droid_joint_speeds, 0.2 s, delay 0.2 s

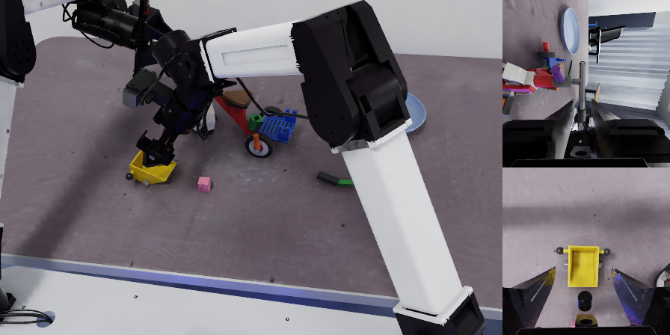R joints 50 127 104 -37 -17 -30, 310 147 68, 6 55 -83, 99 -10 0, 76. L joints -2 133 123 -83 74 5, 444 128 194, -4 -96 -27, -1 -27 96, 24. Camera -250 -122 550, 74 13 -66, 17 -99 -1

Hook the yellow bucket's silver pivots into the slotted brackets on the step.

[0.04, 0.10, 0.03, 0.06, 0.07, 0.05, 0.14, 0.00, 0.00, 0.00, 0.00, 0.00, 0.00, 0.73]
